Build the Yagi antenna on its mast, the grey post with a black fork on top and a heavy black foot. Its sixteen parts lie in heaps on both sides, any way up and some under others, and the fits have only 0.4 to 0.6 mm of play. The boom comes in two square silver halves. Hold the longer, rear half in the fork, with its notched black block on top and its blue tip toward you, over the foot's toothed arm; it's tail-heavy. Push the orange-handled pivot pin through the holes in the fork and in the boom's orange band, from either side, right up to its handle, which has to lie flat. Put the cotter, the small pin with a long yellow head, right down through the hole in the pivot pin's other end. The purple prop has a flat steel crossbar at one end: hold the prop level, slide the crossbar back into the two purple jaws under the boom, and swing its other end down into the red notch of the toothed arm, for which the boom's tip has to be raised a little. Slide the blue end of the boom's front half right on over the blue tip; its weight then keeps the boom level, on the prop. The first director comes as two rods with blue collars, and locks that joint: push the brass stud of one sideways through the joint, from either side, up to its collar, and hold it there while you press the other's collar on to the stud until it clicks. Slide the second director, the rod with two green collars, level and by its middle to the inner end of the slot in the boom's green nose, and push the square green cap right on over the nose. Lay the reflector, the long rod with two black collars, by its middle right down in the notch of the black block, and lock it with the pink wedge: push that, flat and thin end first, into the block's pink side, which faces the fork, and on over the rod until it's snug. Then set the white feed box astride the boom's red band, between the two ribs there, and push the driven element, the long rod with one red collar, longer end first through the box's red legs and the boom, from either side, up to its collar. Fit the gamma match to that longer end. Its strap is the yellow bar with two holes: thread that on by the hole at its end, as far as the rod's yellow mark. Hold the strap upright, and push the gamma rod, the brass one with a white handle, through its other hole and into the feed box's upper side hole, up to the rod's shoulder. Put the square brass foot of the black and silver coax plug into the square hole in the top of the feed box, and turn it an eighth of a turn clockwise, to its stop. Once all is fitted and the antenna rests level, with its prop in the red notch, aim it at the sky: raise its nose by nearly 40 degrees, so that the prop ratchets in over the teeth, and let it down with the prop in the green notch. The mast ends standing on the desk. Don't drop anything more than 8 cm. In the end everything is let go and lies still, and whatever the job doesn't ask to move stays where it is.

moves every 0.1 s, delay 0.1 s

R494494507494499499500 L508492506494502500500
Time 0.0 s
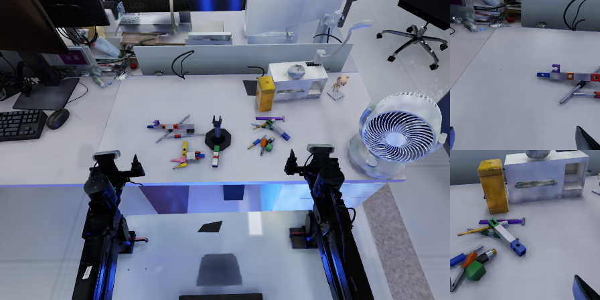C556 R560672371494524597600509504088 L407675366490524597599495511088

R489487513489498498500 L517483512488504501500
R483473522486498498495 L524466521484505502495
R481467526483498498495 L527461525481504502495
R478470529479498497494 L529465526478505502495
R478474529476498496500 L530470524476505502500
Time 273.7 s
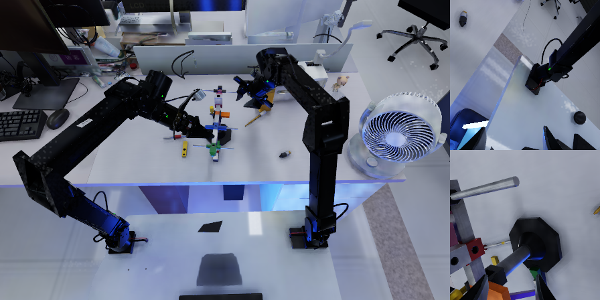C556 R508671420449584520583554484034 L484638360585550486532429437041

R514512507522473483500
R515511508521472482496
R515510507521472482500
R515510507520472481500
R515510507519472481500
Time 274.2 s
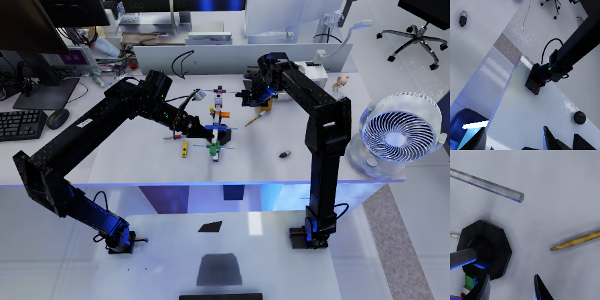C556 R514675422460587528589529536031 L484638360585550486532429437041

R516510507518471481500
R516510506517471480500
R516509506516471479500
R516508506516471479500
R516508505515471479500
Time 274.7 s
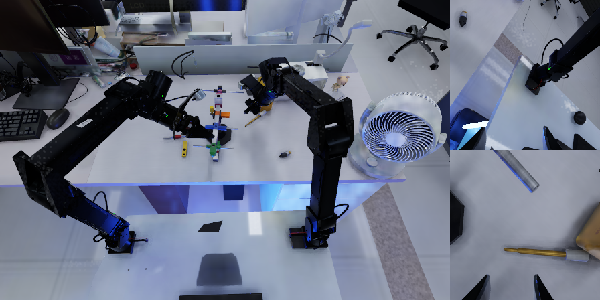C556 R520680424471589535565491575031 L484638360585550486532429437041

R516508505514471478500
R515508506513471477500
R515508507512471477500
R514509509511471477500
R513510511510471477500
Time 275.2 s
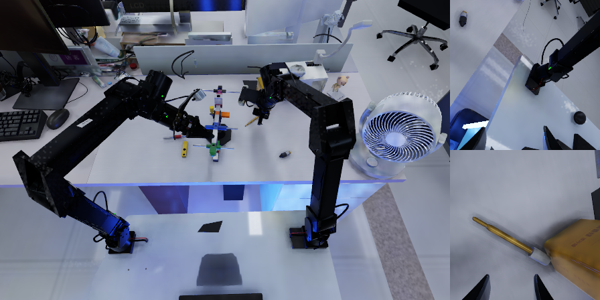C556 R526684426483589542518461590031 L484638360585550486532429437041

R513513514509471476500
R512517515507472475500
R512519514506472475500
R511517514505473475500
R510514513504476478500
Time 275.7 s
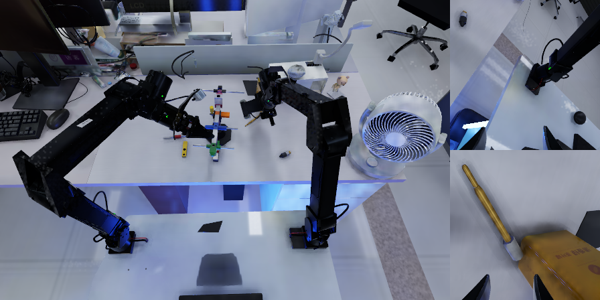C556 R530689431494587548463453580031 L484638360585550486532429437041

R509513511503479480500
R506507508502488488500
R504503505501495494500
R502502503
R502503502
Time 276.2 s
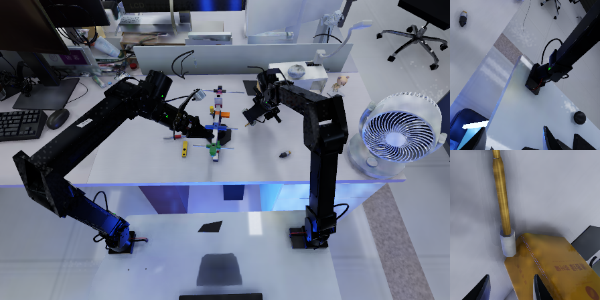C556 R532691434498586550442458570031 L484638360585550486532429437041

R502504501
R502504501
R502503501
hold
hold
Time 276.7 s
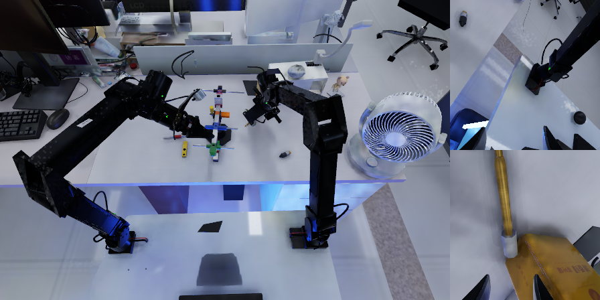C556 R532692434500587550441459570031 L484638360585550486532429437041

hold
R492508496
R484517492501501500500
R484524495
R489525502
R498520507
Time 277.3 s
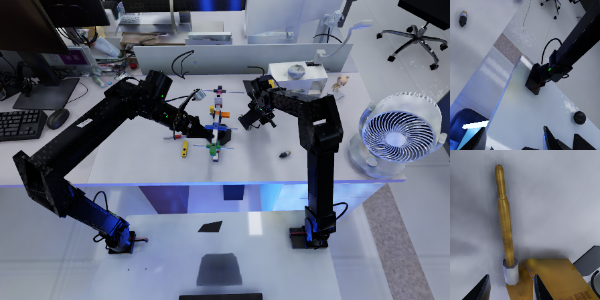C556 R527700433500586551441459569031 L484638360585550486532429437041

R500516508
R500508505500501500468
R500502502500500500468
R501501499500500500482
R501500499500500500492
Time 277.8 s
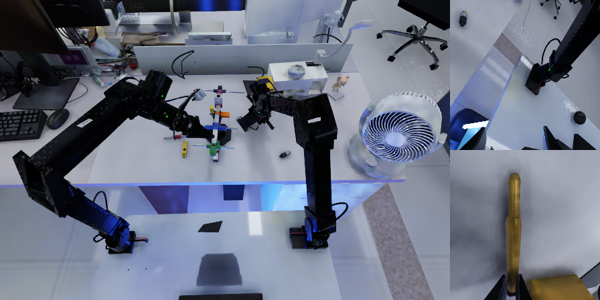C556 R527704435500586551441459570008 L484638360585550486532429437041

R500500499500500500492
R500500499500500500492
R506489499
R511478498
R513468498
R512465499
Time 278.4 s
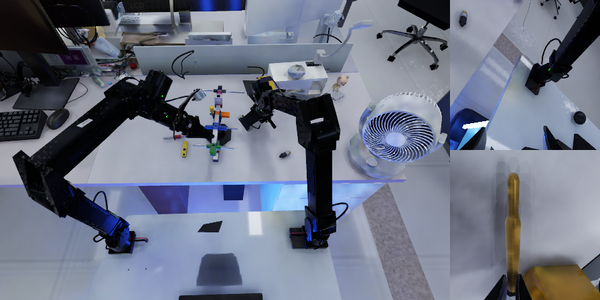C556 R531698434501586551442459570008 L484638360585550486532429437041

R506478499
R501491498
R498498498
R498498499
R498498499
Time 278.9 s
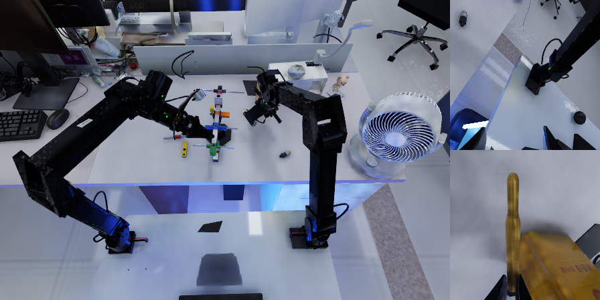C556 R533693434501586551442459570008 L484638360585550486532429437041

R498498499
R498498500
R499498500
R499498500
R499498500
hold
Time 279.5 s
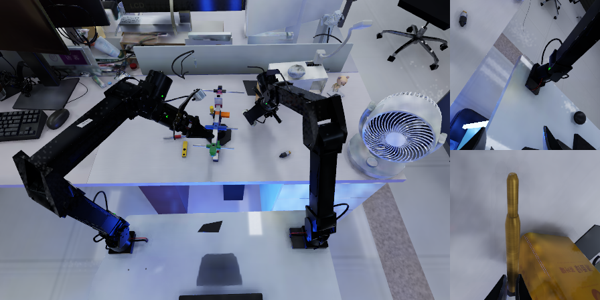C556 R533693434500586551442459570008 L484638360585550486532429437041

hold
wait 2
R500500487494508503492
R499501473488515506492
R499501463482523507492
R499502460479527507492
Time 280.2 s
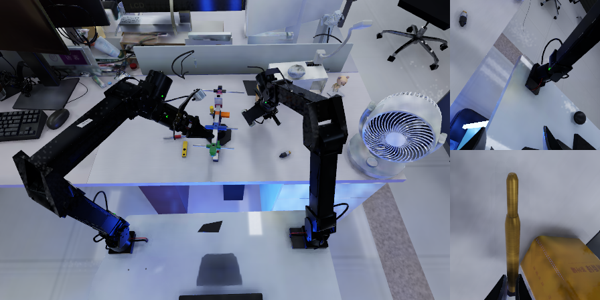C556 R532692427503591540454465582008 L484638360585550486532429437041

R497505466478530505492
R496511472477531503492
R495517479478531501492
R495518483479530499492
R497523487485521498492
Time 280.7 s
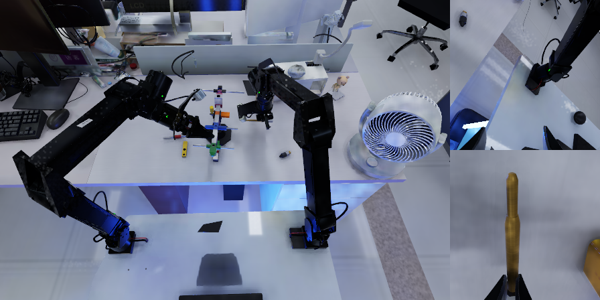C556 R530694418510599509497491600008 L484638360585550486532429437041

R499527488490513498492
R500524493495506498492
R500521496497503499492
R501514497
R501509497
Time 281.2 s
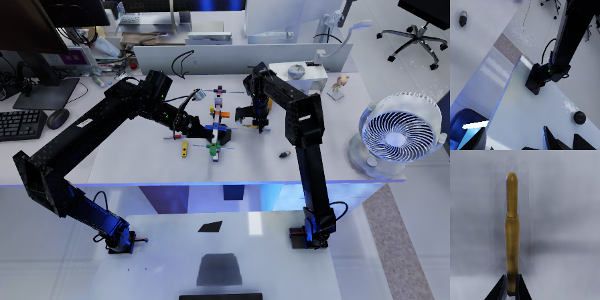C556 R529702416512599501508498600007 L484638360585550486532429437041

R502505497
R502505496
R502505496
R502505496
R501504497
R502504498
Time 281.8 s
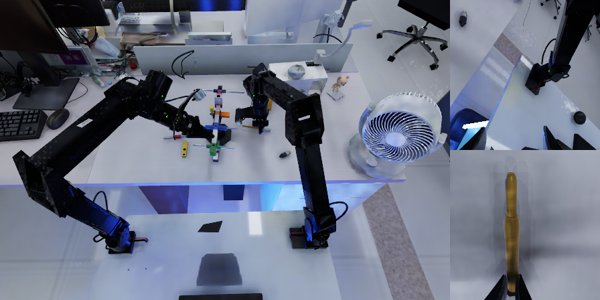C556 R529703416512599500508499600007 L484638360585550486532429437041

R501504498
R501502498
R501502499
R501502499
hold
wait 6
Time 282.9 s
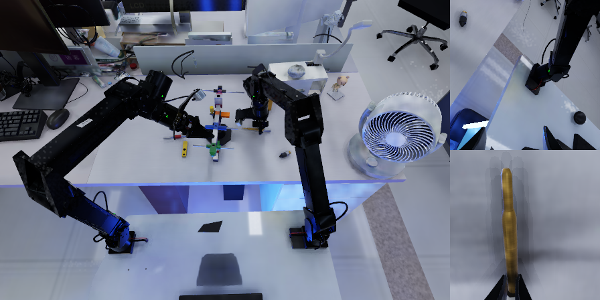C556 R529704415513599499508500600007 L484638360585550486532429437041

hold
R499499500500500500516
R499499500500500500516
R500499501501500500513
R500496503
R499496503
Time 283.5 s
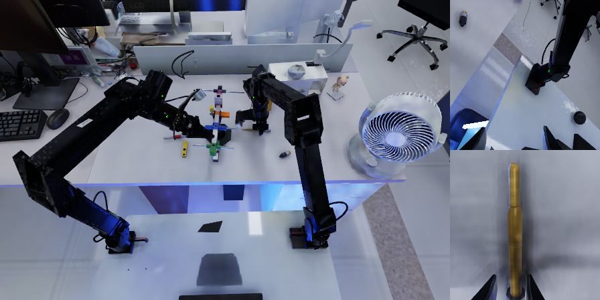C556 R530705414513599498508501600022 L484638360585550486532429437041

R499495503
R499496502
R499497501 L492504512497496505500
R500498501 L483508525494492510500
R499489500 L472517537491488518500
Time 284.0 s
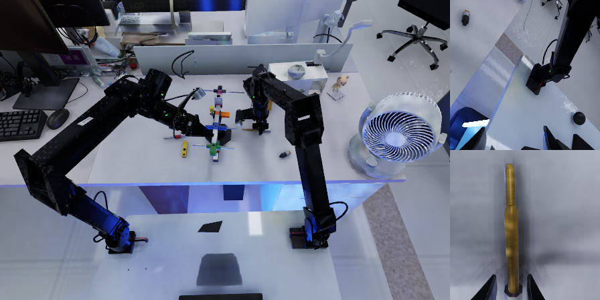C556 R530704415512599499508500600022 L483638362584552487535429440041

R499480500 L466522540489487522500
R509474492 L467532540488487525500
R519473483 L471538538487487526500
R530484475 L474543536487486526500
R536495472 L474544534487486526500
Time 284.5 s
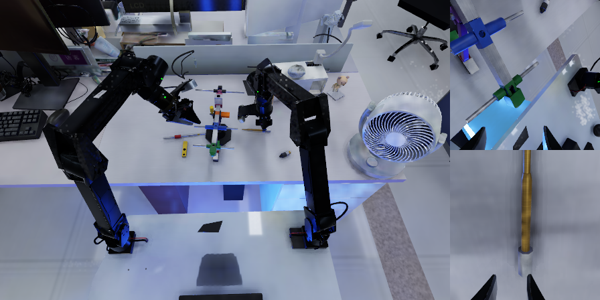C556 R535693410512599500509499600022 L468653383561578490571440464041

R530502477 L471544532488486526500
R523502484 L469545530489486527500
R511501493 L467545527489486528500
R504501498 L467546524490487528500
L473549519490488527500
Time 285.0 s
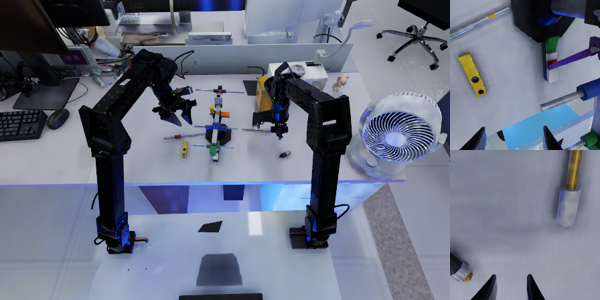C556 R545693403512599500509499600022 L456675398528594484595470489041

L480551516490489527500
L488545510492491523500
L493537504494493519500
L494517501497496512500
L494505500498498506500
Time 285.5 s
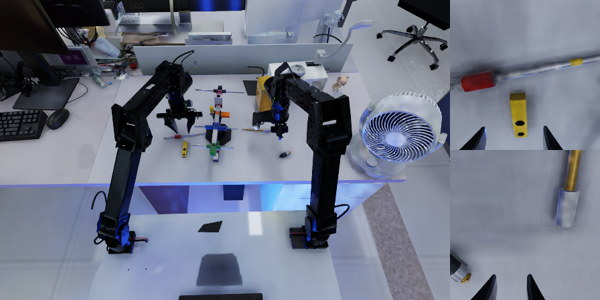C556 R545694403512599500509499600022 L452694403502597475600498502041

L494498498499499503500
L495499498499499503500
L495499498499499503500
L495499498
L496500498
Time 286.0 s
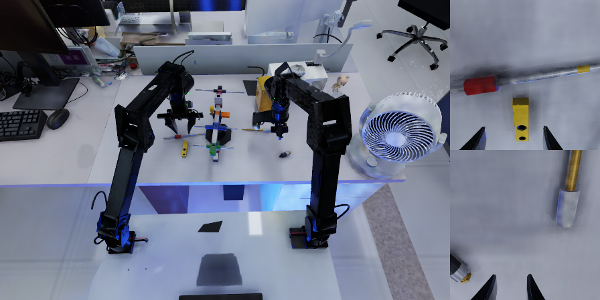C556 R545694403512599500509499600022 L451694403501597475600500503041

L498500499
hold
hold
hold
hold
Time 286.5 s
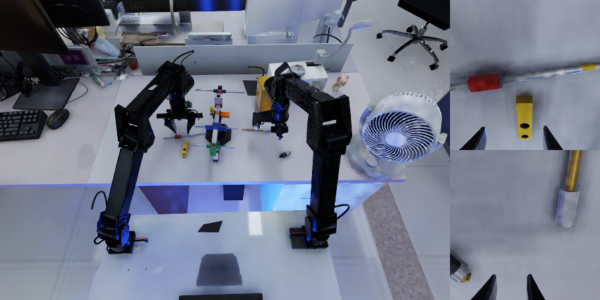C556 R545694403512599500509499600022 L451694403500597474600501503041

L502507490
L506513481
L507516485
L508517493504500498500
L504516497503500498500
L503513499503500498500
